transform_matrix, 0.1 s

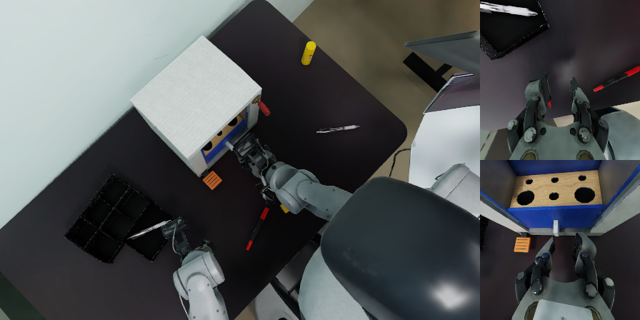R 444 -73 99, 84 1 -54, -1 -100 -3, 35. L 328 218 86, 25 -11 -96, -25 -97 4, 35. Camera 253 126 1334, 14 -13 -98, -70 -71 0
right matrix: 0.544 -0.006 0.839 0.444 -0.032 -0.999 0.014 -0.073 0.839 -0.034 -0.544 0.099; gripper: 0.035
left matrix: 0.934 -0.251 0.253 0.328 -0.231 -0.967 -0.108 0.218 0.271 0.043 -0.962 0.086; gripper: 0.035

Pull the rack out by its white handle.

right matrix: 0.631 0.067 0.773 0.448 -0.006 -0.996 0.090 -0.061 0.776 -0.061 -0.628 0.102
left matrix: 0.964 -0.239 0.116 0.308 -0.236 -0.971 -0.036 0.248 0.121 0.008 -0.993 0.078; gripper: 0.036
